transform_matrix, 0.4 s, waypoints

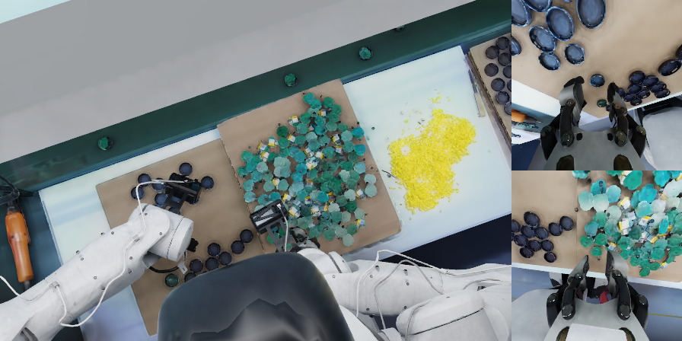R 197 -116 47, 34 5 -94, 17 -99 1, 30. L 287 102 9, -1 0 -100, -64 -77 0, 40. Camera 183 -38 1296, 14 -5 -99, -33 -94 0
right matrix: 0.926 0.168 0.338 0.197 0.160 -0.986 0.052 -0.116 0.342 0.006 -0.940 0.047; gripper: 0.030
left matrix: 0.767 -0.642 -0.007 0.287 -0.642 -0.767 0.002 0.102 -0.007 0.003 -1.000 0.009; gripper: 0.040

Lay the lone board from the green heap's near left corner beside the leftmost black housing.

right matrix: 0.927 0.165 0.336 0.194 0.155 -0.986 0.056 -0.113 0.341 0.000 -0.940 0.045; gripper: 0.029
left matrix: 0.767 -0.641 -0.005 0.281 -0.641 -0.767 -0.001 0.147 -0.003 0.004 -1.000 0.057; gripper: 0.042
